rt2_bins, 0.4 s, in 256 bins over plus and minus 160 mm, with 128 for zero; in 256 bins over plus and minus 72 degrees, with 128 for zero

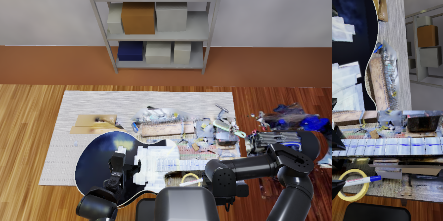R 261 -122 169, 44 9 -89, -90 -3 -44, 45. L 355 235 172, 80 -9 -59, -13 -99 -1, 107. Camera 70 33 1198, 47 3 -88, 3 -100 -2

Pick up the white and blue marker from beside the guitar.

0 111 155 104 122 141 142 168 128 128 128 128 128 128 0
